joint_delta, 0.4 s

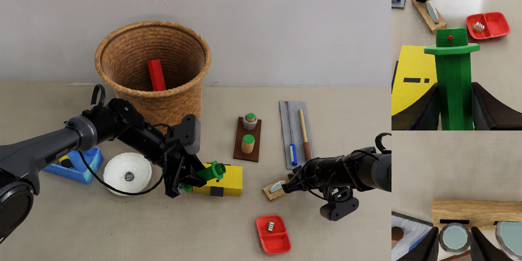R joints -2 114 -53 58 20 94, 402 -267 34, 45 25 -86, -48 88 0, 27. L joints -25 120 -86 -53 57 96, 346 -30 118, -9 -71 -70, -99 2 11, 26. Camera -15 -27 723, 63 1 -78, 2 -100 0

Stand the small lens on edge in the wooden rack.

R499493503497502503496 L500500500500500500474
